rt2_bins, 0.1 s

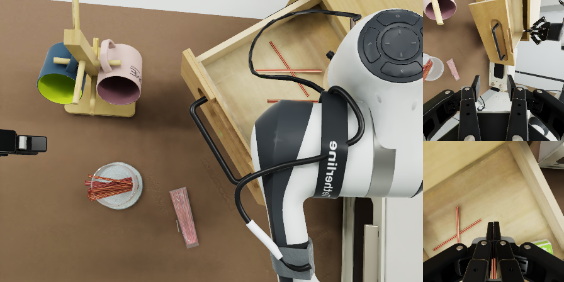R 701 -402 334, 7 -23 -97, -100 -8 -6, 3. L 593 57 397, 5 -86 -50, 3 -50 86, 44. Camera 553 -140 1010, 10 -8 -99, 5 -99 9

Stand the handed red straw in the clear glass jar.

0 125 133 130 130 129 128 255 128 128 128 128 128 128 126
